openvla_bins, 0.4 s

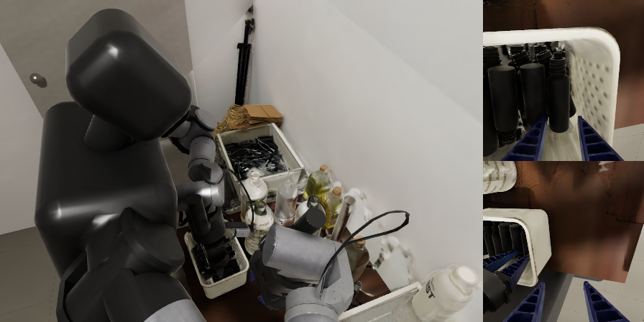R 37 298 709, -17 50 85, 38 83 -42, 39. L -64 315 863, 18 82 54, 37 45 -81, 33. Camera 906, 0 -72 -70

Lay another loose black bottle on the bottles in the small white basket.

128 128 128 128 128 128 98 124 92 116 127 126 132 82
